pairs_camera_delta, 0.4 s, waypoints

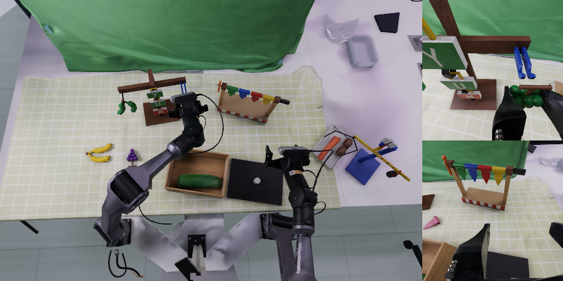R 254 30 900, -6 -61 79, 100 -1 7, 98. L -95 -148 964, -20 -58 79, 98 -18 12, 43. Camera 1045, 6 -30 -95

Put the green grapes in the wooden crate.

R: rotation rx=+0.1 ry=+0.0 rz=+0.0 grip=+1 | L: position x=+7 y=+34 z=-21 rotation rx=-2.9 ry=-0.1 rz=+1.8 grip=-10
